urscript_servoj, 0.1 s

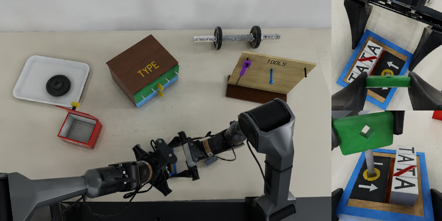R joints 23 124 -31 -82 -65 1, 159 -27 22, -21 87 -45, 97 23 -1, 91. L joints -71 88 -40 19 24 -31, 132 5 87, 23 -33 -91, -83 -56 -1, 46. Camera -1 -4 865, 38 -2 -92, -3 -100 1
servoj([0.3936, 2.1604, -0.5387, -1.4321, -1.1432, 0.0150]) # right
rq_move(33) # right
servoj([-1.2432, 1.5393, -0.7032, 0.3236, 0.4139, -0.5410]) # left
rq_move(143) # left

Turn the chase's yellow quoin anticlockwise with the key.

servoj([0.3880, 2.1655, -0.5373, -1.4308, -1.0807, 0.0050]) # right
rq_move(68) # right
servoj([-1.3222, 1.5601, -0.7344, 0.5003, 0.5048, -0.9541]) # left
rq_move(169) # left
